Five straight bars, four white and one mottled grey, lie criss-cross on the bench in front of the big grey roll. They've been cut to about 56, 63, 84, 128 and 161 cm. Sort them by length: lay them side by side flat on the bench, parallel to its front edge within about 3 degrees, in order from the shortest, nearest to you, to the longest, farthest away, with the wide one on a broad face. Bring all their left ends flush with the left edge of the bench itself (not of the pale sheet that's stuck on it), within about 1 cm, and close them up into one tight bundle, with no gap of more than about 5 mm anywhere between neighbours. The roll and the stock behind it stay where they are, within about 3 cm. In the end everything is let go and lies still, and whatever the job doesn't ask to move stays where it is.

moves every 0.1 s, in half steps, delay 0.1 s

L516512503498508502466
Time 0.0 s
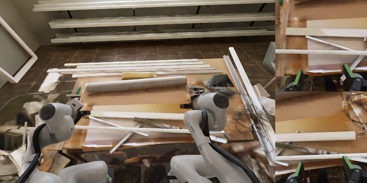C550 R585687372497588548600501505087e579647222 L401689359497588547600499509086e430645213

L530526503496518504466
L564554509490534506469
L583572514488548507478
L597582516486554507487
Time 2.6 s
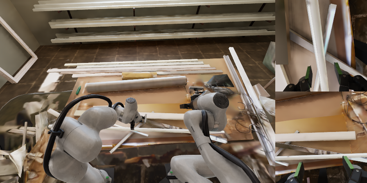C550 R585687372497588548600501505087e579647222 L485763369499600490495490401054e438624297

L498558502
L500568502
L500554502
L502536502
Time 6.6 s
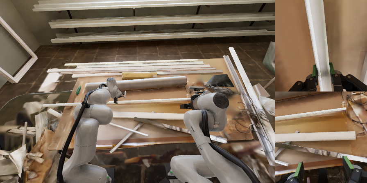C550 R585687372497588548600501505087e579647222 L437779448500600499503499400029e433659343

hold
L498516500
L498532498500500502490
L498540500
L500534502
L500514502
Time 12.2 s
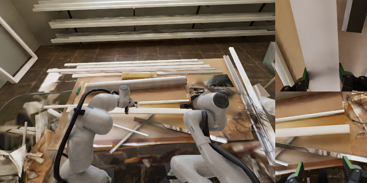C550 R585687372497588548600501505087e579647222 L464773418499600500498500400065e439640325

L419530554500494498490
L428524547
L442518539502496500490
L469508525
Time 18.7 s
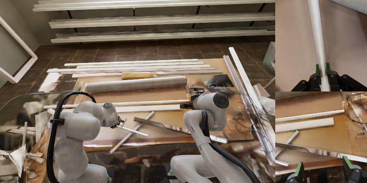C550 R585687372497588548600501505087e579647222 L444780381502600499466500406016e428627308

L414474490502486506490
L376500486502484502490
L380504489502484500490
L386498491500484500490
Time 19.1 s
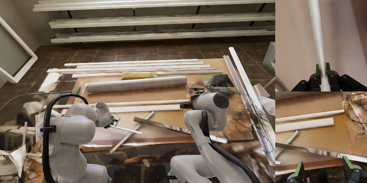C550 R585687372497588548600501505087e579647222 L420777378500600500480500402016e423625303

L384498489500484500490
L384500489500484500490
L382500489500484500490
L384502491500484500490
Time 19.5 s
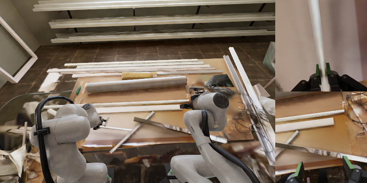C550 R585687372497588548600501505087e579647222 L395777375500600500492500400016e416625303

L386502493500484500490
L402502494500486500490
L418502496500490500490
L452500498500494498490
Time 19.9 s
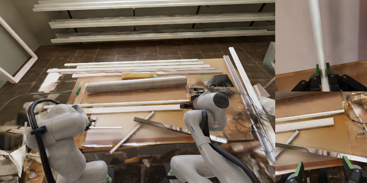C550 R585687372497588548600501505087e579647222 L377778374499600500501500400016e412626305

L468500501
L488498501
L496498504
hold
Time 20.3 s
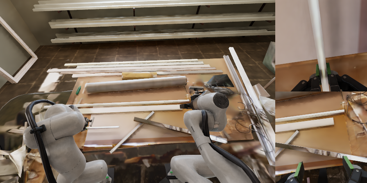C550 R585687372497588548600501505087e579647222 L373778373500600500502500400016e410627306

hold
hold
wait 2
R514508511498508502500 L500516498500498500490
R527516521496514504500 L500534496
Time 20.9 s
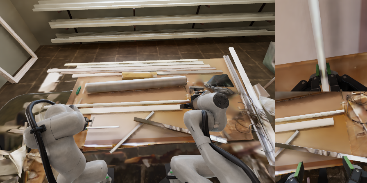C550 R585688373497588548600502503087e578644225 L373779373501600500503500400016e410628308

R562536547492530506500 L500544498
R583548566490542510500 L498540502
R597556576486546509500 L498518504
R595554578485548511500 L498506502
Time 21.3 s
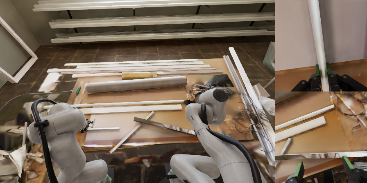C550 R601698384504591540596507475087e575632241 L373786373500600500503500400016e409630312

R595550578487550511500 L500498500500498502514
R597552576487548511500 L500498500500498502508
R595556576485548511500 L500498498500500500508
R595554578485548511500 L500498496
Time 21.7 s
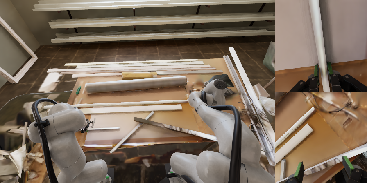C550 R624711401509596527577511437087e577621275 L373786373500600500504500400024e409630311

R595552578487548511500 L500482498
R595552576487550511500 L502466502
R597552574485550513500 L502430498
R595554578483548513500 L500410496
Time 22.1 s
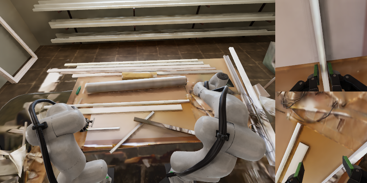C550 R644724416508599514547509412087e586624305 L372776374500600501503500400024e411626304

R595554578485548513500 L534420496500500502534
R595552578485548511500 L566448495498502502534
R583546570487542511500 L608488497498504502532
R577540564487538511500 L622498499500504502523
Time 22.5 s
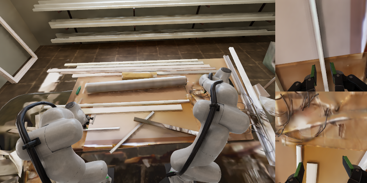C550 R660734429503600503518503402087e594635327 L385766373500600500501500400043e415622293

R550524542492526508500 L630504498500504502515
R533512527496516504500 L630502496502504502506
R508500510498508502500 L628500500
L628502498500502500500
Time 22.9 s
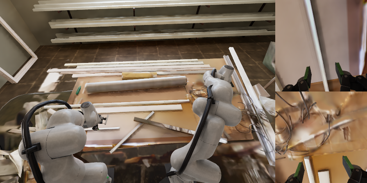C550 R668738435500600499504499400087e601646339 L413767373499600501498500400058e421620289

L628502498500504500500
L630502500500504500500
L630502500500504502500
L630504500
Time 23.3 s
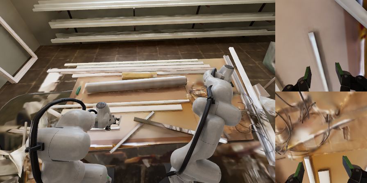C550 R668738435500600499504499400087e601646339 L440767372499600501494501400058e426620289

L628504500500504502500
L628504502
L628502502500504500500
L628504502
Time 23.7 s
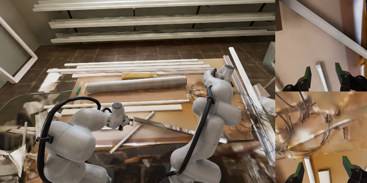C550 R668738435500600499504499400087e601646339 L467767372499600501490501400058e432622294

L628504500498504502500
L628504502
L630502502500504502500
L628504502
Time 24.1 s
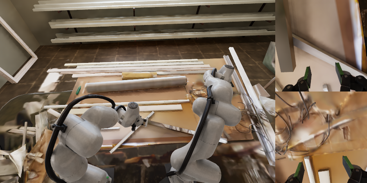C550 R668738435499600499504499400087e601646339 L495767371499600501487500401058e439626302

L628504500500504502500
L630504504
L630504504500504502500
L628504502
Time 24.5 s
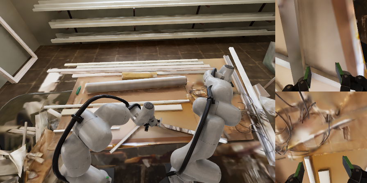C550 R668738435499600499504499400087e601646339 L525768371499600501483500402058e450634311

L630504502500504502500
L630504504
L630504504500504504500
L630504502
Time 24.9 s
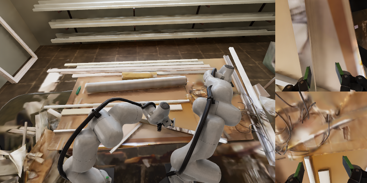C550 R668738435499600499504499400087e601646339 L553768370498600500479500402058e463646317

L632504502500504502500
L632504504502504502500
L620506505502504502500
L612504505
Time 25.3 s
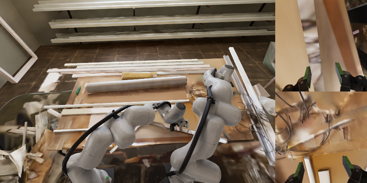C550 R668738435499600499504499400087e601646339 L579768370498600501475500403058e477661319

L578502505500502502500
L548502506
L518502505
L504502502
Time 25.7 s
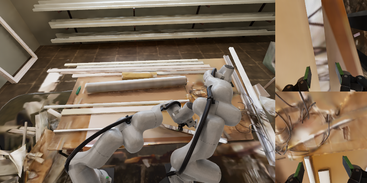C550 R668738435499600499504499400087e601646339 L588768370498600500475500403058e484672319

hold
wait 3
L500516502
L502532500
L502556502
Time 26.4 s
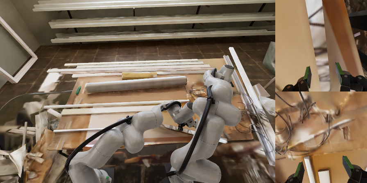C550 R668738435499600499504499400087e601646339 L587773370497600500475500403058e485675319

L504568502
L504550502
L504530502
L502508502502500500460
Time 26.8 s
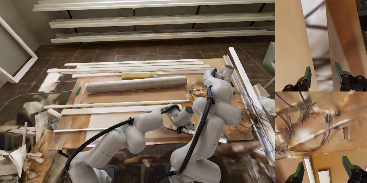C550 R668738435499600499504499400087e601646339 L588782371497600500475500403058e486679319

L500506502500500500460
L500506500500500500460
L500504500500500500460
L502500500500500500463
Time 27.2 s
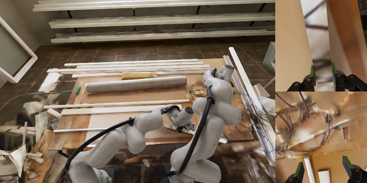C550 R668738435499600499504499400087e601646339 L588783371497600501474500403034e486680319

L502500500500500500466
L500478500500500498466
L500456500498500496466
L454456504498498496490
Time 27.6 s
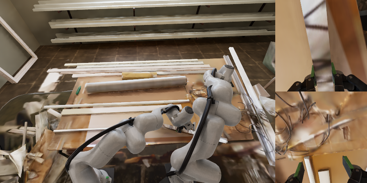C550 R668738435499600499504499400087e601646339 L588779371498600501474501403034e484675320

L407476510498496498490
L373506512498494498470
L377506511498494496479
L378506507498496498487
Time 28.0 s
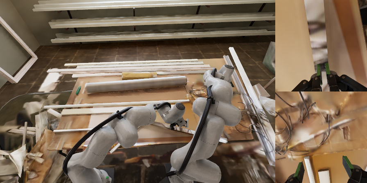C550 R668738435499600499504499400087e601646339 L566775375499600501478500402005e473659321

L378508507498496498495
L373510508498496500500
L371512510500496500500
L500500500500500500500
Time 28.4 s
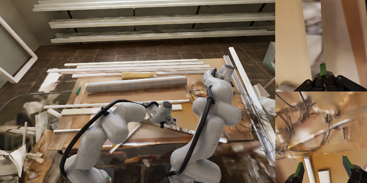C550 R668738435499600499504499400087e601646339 L549774377500600501481501402000e463648321

L500500500500500500500
L500508498
L488506507
L506492498
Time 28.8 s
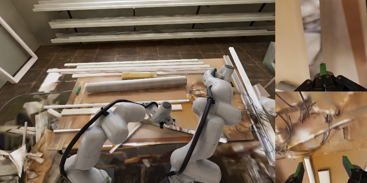C550 R668738435499600499504499400087e601646339 L549775377500600501481501402000e463648321

L506492498
L502494498
hold
hold
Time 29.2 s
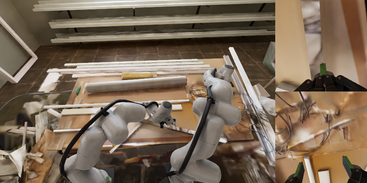C550 R668738435499600499504499400087e601646339 L549774377500600501481501402000e463647320

hold
L500486498
L500472498
L528462495500502500540
L554464490500504502540
L595486484498504504540
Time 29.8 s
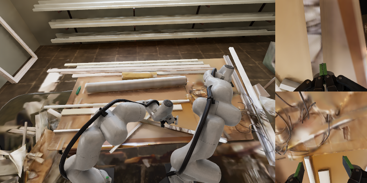C550 R668738435499600499504499400087e601646339 L557767375500600501479500402015e467651319

L615504485500504504540
L613512491500506504540
L596508494500506504534
L564498501500502504525
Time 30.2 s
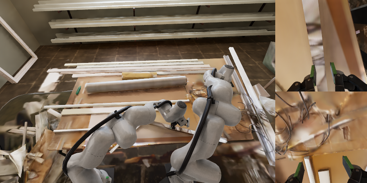C550 R668738435499600499504499400087e601646339 L578768372498600500475499403049e477661320

L540500502502502502517
L514502503502500502508
L504500502
hold
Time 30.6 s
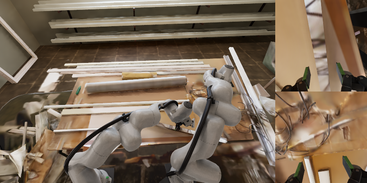C550 R668738435499600499504499400087e601646339 L582768372497600500475499403062e481667319

hold
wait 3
L500516502
L500532502
L500554504
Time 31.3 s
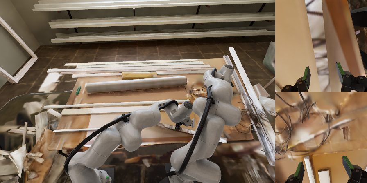C550 R668738435499600499504499400087e601646339 L581773372496600500475499403062e482670320

L500560504
L500550504
L502536504
L502518502
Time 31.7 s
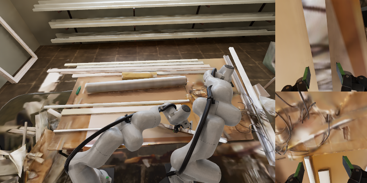C550 R668738435499600499504499400087e601646339 L581782373496600500475499403062e483674321

L502510500
L502504500500500498460
L500502502500500500460
L500502502500500500460
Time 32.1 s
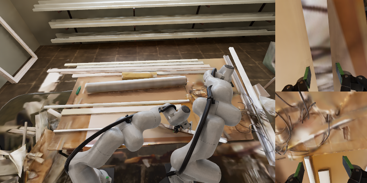C550 R668738435499600499504499400087e601646339 L581783373496600501475500403050e483675321

L500500500500500500460
L500500500500500500460
L500500500500500500466
L500484498500500498466
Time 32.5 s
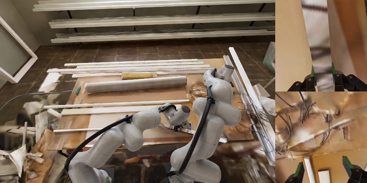C550 R668738435499600499504499400087e601646339 L581783373496600501475500403034e483674321

L500470498500500498466
L500446496498500496490
L502436494
L500450496498500496490
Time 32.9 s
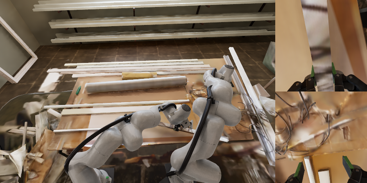C550 R668738435499600499504499400087e601646339 L582775373498600500475500403034e482671320

L500468496
L500490496
L500494498
L502496498
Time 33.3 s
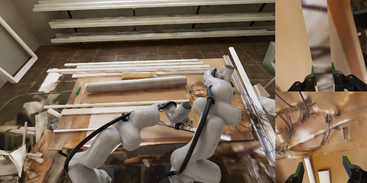C550 R668738435499600499504499400087e601646339 L582771372499600500475500403034e480667320

L502496498
L500496498
L500496498
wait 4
L486500501
L472500505
L434502509498498500490
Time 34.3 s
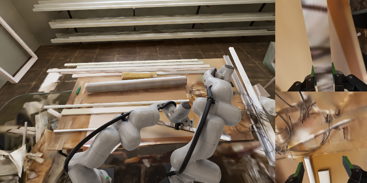C550 R668738435499600499504499400087e601646339 L579771373499600500475500403034e477664320

L407504512498496500490
L385504513500496498490
L381504511502496498490
L379504509500494498490
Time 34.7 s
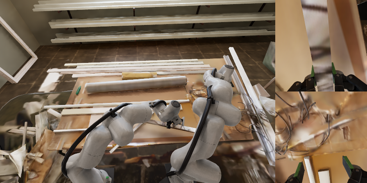C550 R668738435499600499504499400087e601646339 L557772376499600500478500402034e467652321

L379504511
L381504515500496498490
L381504511500494500490
L383504511
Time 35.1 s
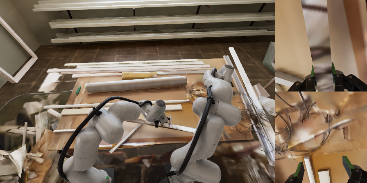C550 R668738435499600499504499400087e601646339 L529773379499600499483499401034e453640318

L381502513500496500490
L381504515500494498490
L381504515
L383504515502496498490
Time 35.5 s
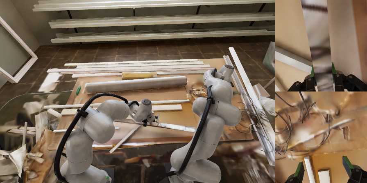C550 R668738435499600499504499400087e601646339 L506774382500600499486499401034e444634315

L381504515502494500490
L381504513
L383504515500496500490
L383502517500494498490
